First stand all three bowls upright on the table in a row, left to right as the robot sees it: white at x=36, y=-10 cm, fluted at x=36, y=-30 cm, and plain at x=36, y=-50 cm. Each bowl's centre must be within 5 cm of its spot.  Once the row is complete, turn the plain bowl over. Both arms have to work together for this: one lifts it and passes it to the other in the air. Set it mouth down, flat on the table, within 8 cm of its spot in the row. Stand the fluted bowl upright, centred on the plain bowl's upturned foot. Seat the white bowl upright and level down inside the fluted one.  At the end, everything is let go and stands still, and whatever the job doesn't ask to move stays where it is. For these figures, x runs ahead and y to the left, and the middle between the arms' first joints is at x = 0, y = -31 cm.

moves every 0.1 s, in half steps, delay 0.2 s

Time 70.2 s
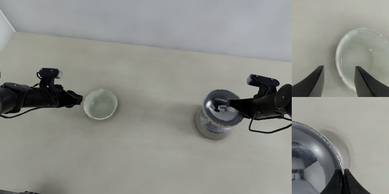C560 R579653322494594534597513480004 L439657339541579545590472467036

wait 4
R500502500500500500523 L508522515
R500500500500500500523 L517544528
R500498498500500500515 L522556537
R499494496 L527554542
R500470488 L520532535506500501491
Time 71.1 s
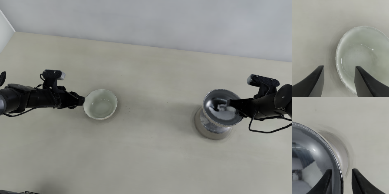C560 R580654323494594534597513479025 L440662340542580543590470467036

R501446480 L513516528506500501491
R501422469502498500500 L505504521504500501468
R503408465506498497500 L503498516504500501472
R504404461505500495500 L502496514504500501487
R503432471 L502498512
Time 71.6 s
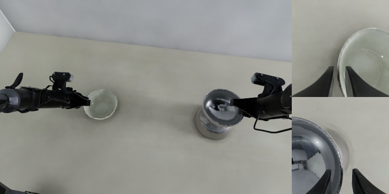C560 R580648320493594534597514479025 L443669343542579544590471467008

R502442459513502492511 L502498512
R501444443524502488511 L502498510
R502454449524502488505 L502498510
R502458449530502485500 L499498506
R501462445535502480500 L499498504
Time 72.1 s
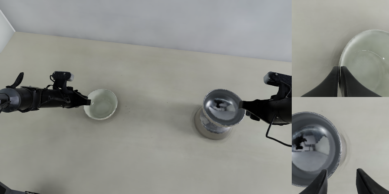C560 R580635312497591542597513480035 L443669344542579544590471467002

R500460437541502477500
R498460439541502477500
R499468458530502483500
R499470466526502488500
R499474468522502488500
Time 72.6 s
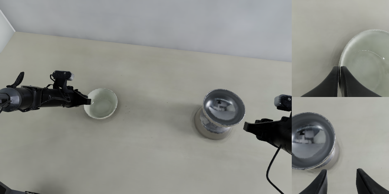C560 R580629300508578562598506479035 L443669345542579545590472466002

R497476470522500488500
R498478474518500489500
R497480480515500492500
R497482482513500494500
R497484482513500494500
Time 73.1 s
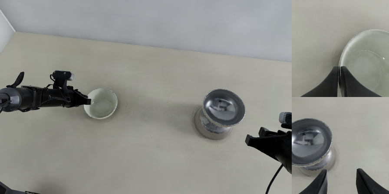C560 R580625294514568572598502479035 L443669345542579545590472466002

R499486482513500494500
R499484482513500492500
R498486486511500494500
R499488492507500495500
R499490496506500497500
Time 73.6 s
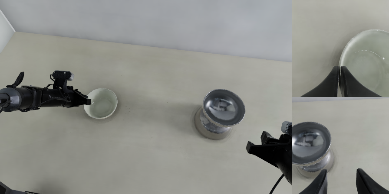C560 R579624291517562577598501478035 L443669345542579545590472466002

R500492498
R500492498
R500492498
R500494498
R500496500
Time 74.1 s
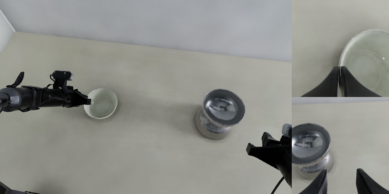C560 R579623290517560578597500478035 L443669345542579545590472466002

hold
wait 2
L504476499
L506454499
L528428496
L552412494
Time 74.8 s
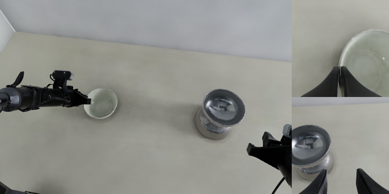C560 R579622290518559579597501478035 L443668345541579545590472467002

L587416486
L608424481
L618434479
L617438483
L614438488504496499498
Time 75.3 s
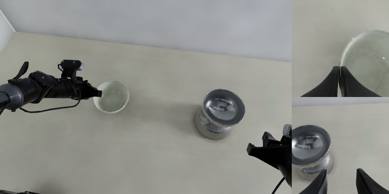C560 R579622290518559579597501478035 L458653343543579543589471465002

L614438490504494497498
L620434489506496497498
L628432488504496497498
L633436483
L637440482
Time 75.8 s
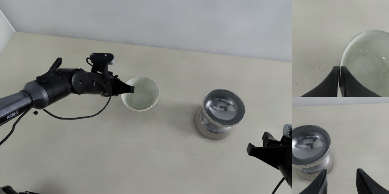C560 R579622290518559579598500478035 L484641339543579543589471465002

L641448481502498500498
L643456481
L647468481
L649478482
L645486483502496498498
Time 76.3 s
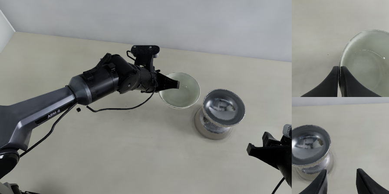C560 R579622290518559579598500478035 L514631336543579543589471465002

L641490481
L623500482
L607510483
L567532491
L536548496
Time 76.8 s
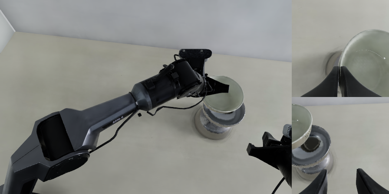C560 R579622290518559579598500478035 L545631332543580543589470466002

L514534502
L509510507505500495498
L507494507505500495498
L507488505505500495498
L505486505505500495498
